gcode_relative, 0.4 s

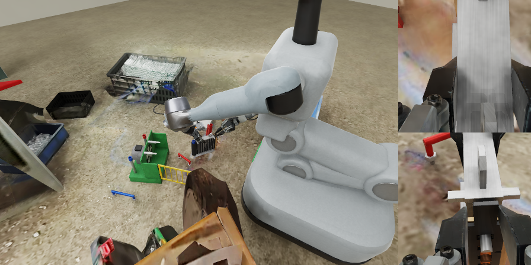R 314 -96 133, 55 67 -50, 77 -63 0, 22. L 373 -28 108, -36 -44 -82, -77 64 0, 29. Camera -36 773 1090, 34 -62 -71, -88 -48 0

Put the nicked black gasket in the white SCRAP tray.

T1 G91 G1 X-4.3 Y-5.9 Z1.5 A0.1 B0.1 C-0.1 S0.0
T2 G91 G1 X0.0 Y0.0 Z0.0 A0.0 B0.0 C0.0 S0.0
